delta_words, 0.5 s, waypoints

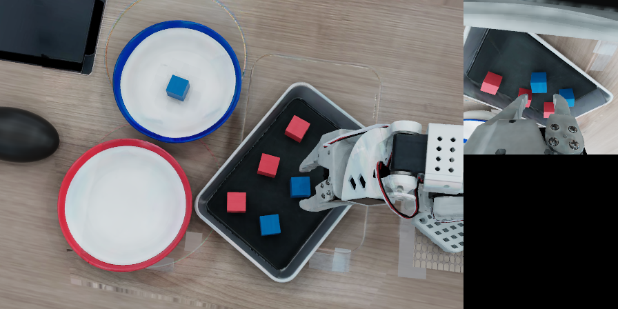R 80 619 90, -39 92 3, -2 2 -100, 28. Camera 666, 0 98 20, 100 0 0

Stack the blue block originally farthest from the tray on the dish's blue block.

R left 2 down 23 tipaway 1 tipleft 2 close 1
